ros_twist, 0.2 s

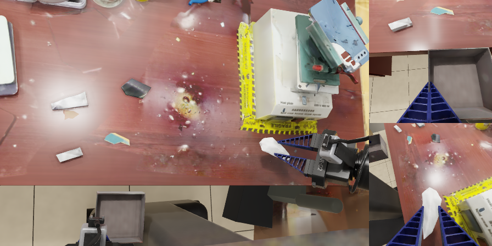R 181 -203 120, 27 65 -71, 92 -38 0, 27. L 43 196 19, 64 -6 -77, -9 -100 0, 2. Camera 154 199 710, 14 -29 -95, -4 -96 28

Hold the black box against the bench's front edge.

right_twist: {linear: {x: 0.000, y: 0.000, z: 0.000}, angular: {x: 0.00, y: 0.00, z: 0.00}}
right_gripper: {position: 0.017}
left_twist: {linear: {x: 0.011, y: 0.000, z: -0.069}, angular: {x: 0.00, y: 0.00, z: 0.00}}
left_gripper: {position: 0.000}
